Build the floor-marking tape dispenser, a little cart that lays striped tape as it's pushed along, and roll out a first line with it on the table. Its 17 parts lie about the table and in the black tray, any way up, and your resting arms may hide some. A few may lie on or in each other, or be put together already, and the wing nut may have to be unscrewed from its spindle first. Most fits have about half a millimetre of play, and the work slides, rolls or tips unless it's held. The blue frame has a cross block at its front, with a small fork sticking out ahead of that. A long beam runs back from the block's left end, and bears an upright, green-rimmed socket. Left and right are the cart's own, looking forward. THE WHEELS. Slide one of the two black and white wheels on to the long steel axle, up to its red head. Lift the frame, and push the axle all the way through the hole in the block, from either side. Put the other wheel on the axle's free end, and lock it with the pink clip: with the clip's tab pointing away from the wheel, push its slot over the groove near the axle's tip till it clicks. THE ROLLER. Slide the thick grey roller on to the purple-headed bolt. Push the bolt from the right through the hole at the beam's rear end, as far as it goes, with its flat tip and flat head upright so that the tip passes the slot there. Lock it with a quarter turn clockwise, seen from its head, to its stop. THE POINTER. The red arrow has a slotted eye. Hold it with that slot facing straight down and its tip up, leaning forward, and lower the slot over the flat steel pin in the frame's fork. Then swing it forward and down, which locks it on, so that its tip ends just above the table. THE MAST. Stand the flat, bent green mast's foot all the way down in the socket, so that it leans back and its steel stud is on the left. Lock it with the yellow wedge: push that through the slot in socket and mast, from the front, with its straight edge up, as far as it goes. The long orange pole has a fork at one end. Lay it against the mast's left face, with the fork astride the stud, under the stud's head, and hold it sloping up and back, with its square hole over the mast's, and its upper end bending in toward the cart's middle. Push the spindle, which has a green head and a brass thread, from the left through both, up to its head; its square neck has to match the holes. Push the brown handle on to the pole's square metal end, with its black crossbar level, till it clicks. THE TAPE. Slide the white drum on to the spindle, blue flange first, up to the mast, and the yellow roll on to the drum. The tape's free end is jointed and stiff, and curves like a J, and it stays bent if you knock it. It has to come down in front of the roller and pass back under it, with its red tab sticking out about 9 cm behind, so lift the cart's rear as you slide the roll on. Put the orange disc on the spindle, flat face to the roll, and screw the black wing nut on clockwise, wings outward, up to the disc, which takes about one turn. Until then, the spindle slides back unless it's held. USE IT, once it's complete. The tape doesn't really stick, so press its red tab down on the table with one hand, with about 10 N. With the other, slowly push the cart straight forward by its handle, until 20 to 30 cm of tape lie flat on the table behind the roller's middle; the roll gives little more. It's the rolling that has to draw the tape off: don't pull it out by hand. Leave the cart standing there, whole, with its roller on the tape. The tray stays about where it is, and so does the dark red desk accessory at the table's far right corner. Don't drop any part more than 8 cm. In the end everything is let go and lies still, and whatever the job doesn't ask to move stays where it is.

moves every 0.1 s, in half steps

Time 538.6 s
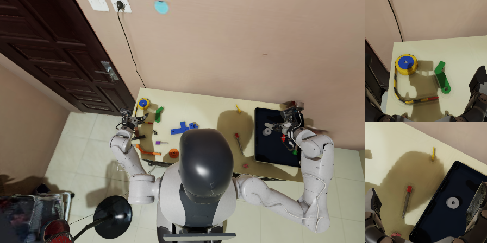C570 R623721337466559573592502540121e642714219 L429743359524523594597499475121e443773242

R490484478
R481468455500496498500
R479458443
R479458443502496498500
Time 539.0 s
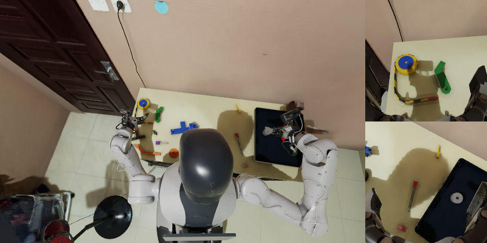C570 R619715328465560572591502542121e640715215 L429743359524523594597499475121e443773242

R479458443
R481458445500498498500
R479460443500496498500e481486463
R477462443502496498500e477478456
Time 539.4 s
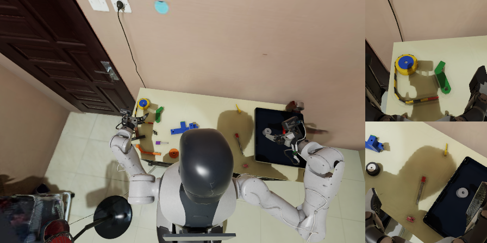C570 R614707317462560571589502546121e637715209 L429743359524523594597499475121e443773242

R475484442497492494500
R468500441497488493500
R467526455497482493500e469486457
R470548471497480493500e469478455
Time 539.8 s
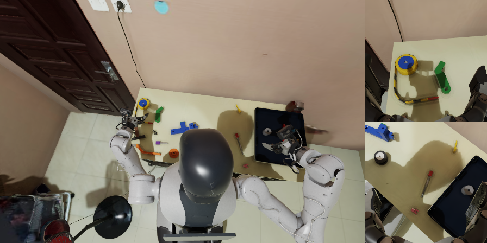C570 R607707308458562567584498554121e633713203 L429743359524523594597499475121e443773242

R479570486493482493500
R481574496493482495500
R480572502493482497500e494486491
R478570504495480495500e497486494
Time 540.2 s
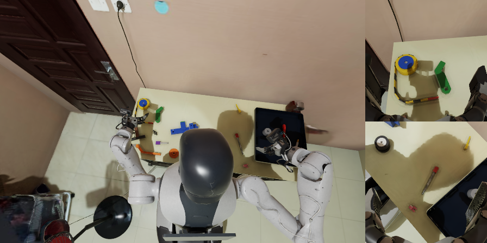C570 R603722307453567558575496566121e630711199 L429743359524523594597499475121e443773242

R480576500493482495500
R478574502495480495500
R478572502495480495500
R476568503495480497500
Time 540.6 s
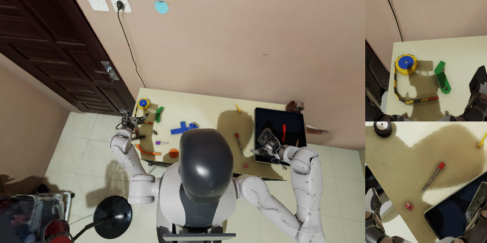C570 R600737307449571548565495576121e632712201 L429743359524523594597499475121e443773242

R476568505495480497500
R476568505495480497500
R474568505495480497500
R476568505497480494500
